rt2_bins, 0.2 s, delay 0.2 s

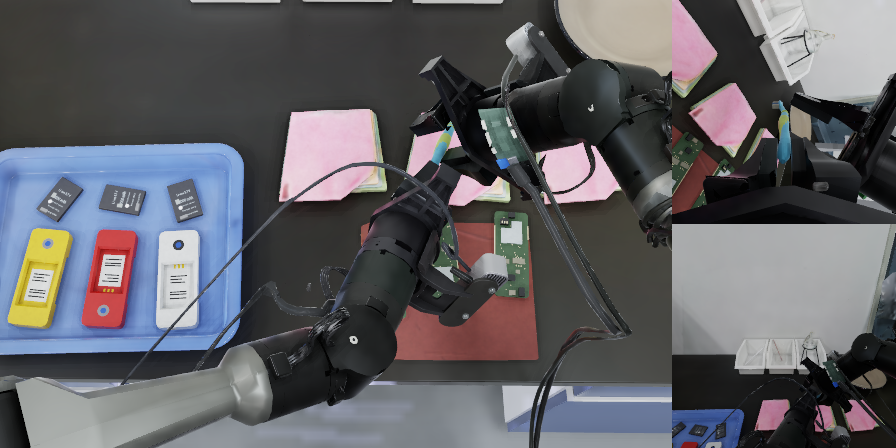R 360 -102 199, 29 48 -83, 52 65 56, 34. L 308 -85 207, 84 -36 -40, 25 -39 89, 11. Camera 5 -2 854, 38 1 -93, 0 -100 -1

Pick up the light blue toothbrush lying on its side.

0 125 130 128 125 123 124 152 128 128 128 124 130 128 255
